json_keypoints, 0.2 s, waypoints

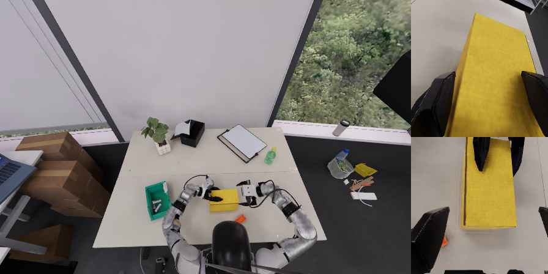R 297 -84 182, 12 72 -69, 97 7 24, 84. L 321 11 114, 2 -92 -40, -92 -18 36, 61. Camera -57 70 1039, 65 3 -76, 3 -100 -1
{"right": {"points": [282.3, -169.7, 264.6, 247.2, -87.2, 169.6, 347.4, -80.4, 194.9]}, "left": {"points": [318.5, 121.1, 162.5, 284.0, 3.9, 129.0, 358.7, 18.5, 99.9]}}

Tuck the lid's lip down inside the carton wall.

{"right": {"points": [281.8, -168.8, 263.8, 245.7, -86.6, 168.8, 346.0, -79.3, 193.3]}, "left": {"points": [318.6, 121.1, 162.6, 283.8, 3.8, 129.1, 359.0, 18.5, 99.8]}}
